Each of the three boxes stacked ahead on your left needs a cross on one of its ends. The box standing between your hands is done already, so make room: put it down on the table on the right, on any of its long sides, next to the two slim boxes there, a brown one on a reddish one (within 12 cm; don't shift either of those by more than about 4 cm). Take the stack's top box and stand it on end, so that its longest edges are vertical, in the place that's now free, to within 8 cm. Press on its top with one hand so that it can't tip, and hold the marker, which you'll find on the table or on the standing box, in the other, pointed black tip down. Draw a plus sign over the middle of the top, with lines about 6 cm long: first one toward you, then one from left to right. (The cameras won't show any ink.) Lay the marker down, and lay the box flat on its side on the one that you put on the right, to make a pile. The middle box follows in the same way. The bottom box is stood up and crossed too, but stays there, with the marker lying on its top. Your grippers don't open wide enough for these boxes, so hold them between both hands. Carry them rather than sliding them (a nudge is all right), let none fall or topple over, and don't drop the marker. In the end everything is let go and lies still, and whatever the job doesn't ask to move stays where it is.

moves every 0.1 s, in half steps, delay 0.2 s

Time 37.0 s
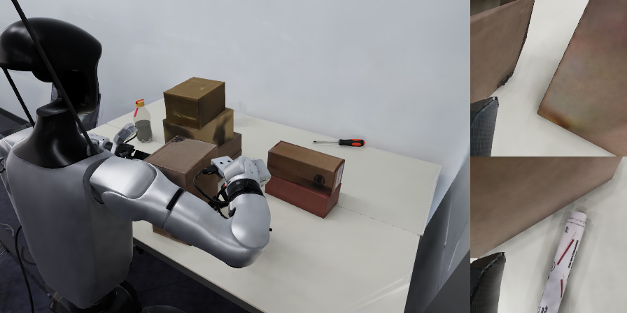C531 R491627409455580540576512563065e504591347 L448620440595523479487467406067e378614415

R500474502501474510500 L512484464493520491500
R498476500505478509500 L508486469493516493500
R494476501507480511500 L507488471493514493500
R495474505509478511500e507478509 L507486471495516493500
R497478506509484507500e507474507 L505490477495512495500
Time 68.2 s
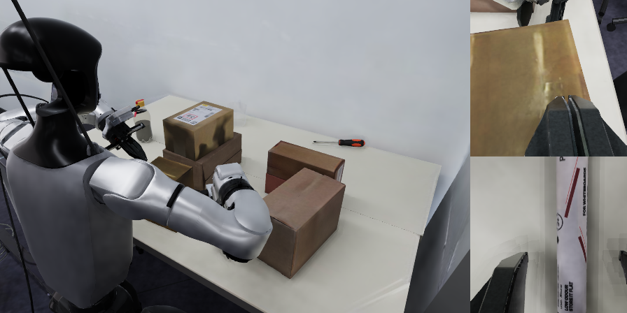C531 R492644401489593534596501529042e505590348 L447604421572547449440505420000e371584428

R498512504
R498510504
R498510502
R498508504
R498508504
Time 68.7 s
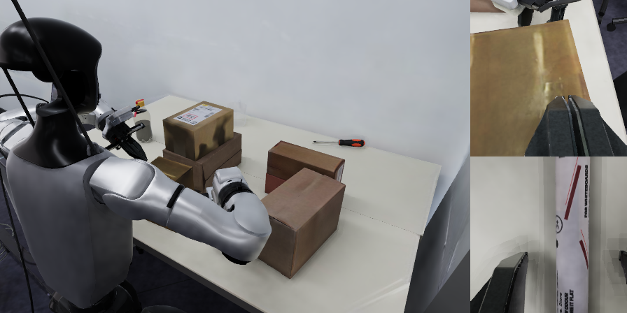C531 R492646401489593534596500529042e504591348 L447604421572547449440505420000e371584428

R498508504
R498508504
R496510502
R500500500
R500500500
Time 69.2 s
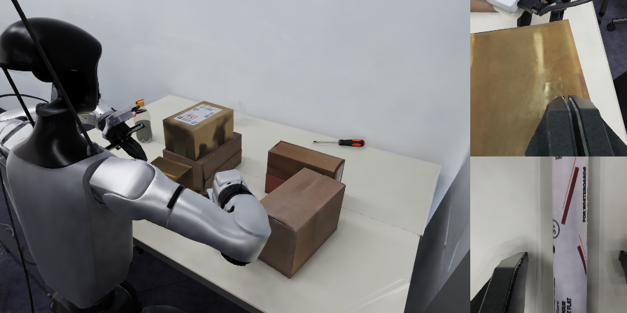C531 R492647402490593536596500529042e504591348 L447604421572547449440505420000e371584428

R500498498
hold
hold
hold
hold
